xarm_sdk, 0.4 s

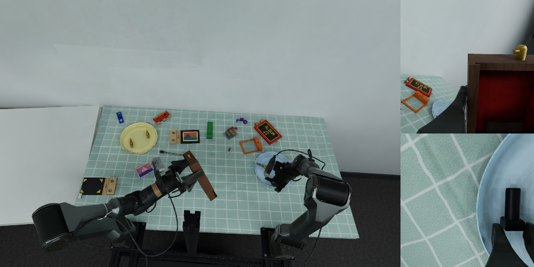R 252 -314 24, 8 16 -98, 89 -46 0, 24. L 180 50 290, 56 -81 18, -74 -39 55, 86. Camera -141 30 1025, 53 1 -85, 6 -100 3
right.set_servo_cartesian([252.3, -313.8, 24.3, -179.9, -10.5, 62.7])
right.set_gripper_position(201)
left.set_servo_cartesian([180.0, 50.3, 290.1, 72.0, -54.8, 49.8])
left.set_gripper_position(733)

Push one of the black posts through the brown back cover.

right.set_servo_cartesian([252.1, -313.7, 24.5, -179.9, -10.5, 62.7])
right.set_gripper_position(200)
left.set_servo_cartesian([181.1, 54.2, 303.4, 67.5, -53.7, 54.1])
left.set_gripper_position(629)
